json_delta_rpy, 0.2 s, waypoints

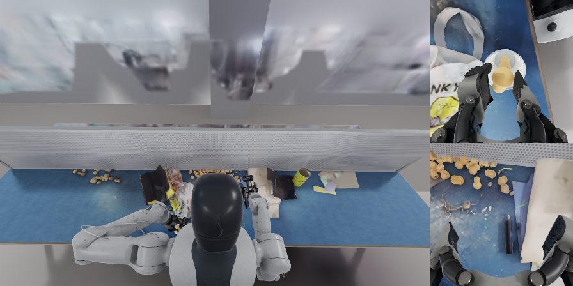R 453 -231 205, 81 14 -57, 16 -99 -2, 121. L 192 236 115, -8 -37 -92, -94 33 -5, 27. Camera -107 -5 1295, 67 0 -75, 1 -100 0

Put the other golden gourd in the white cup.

{"left": {"position": {"x": -4.5, "y": -1.7, "z": -5.4}, "rotation": {"roll": 5.0, "pitch": -6.0, "yaw": 0.2}, "grip": 0.14}}
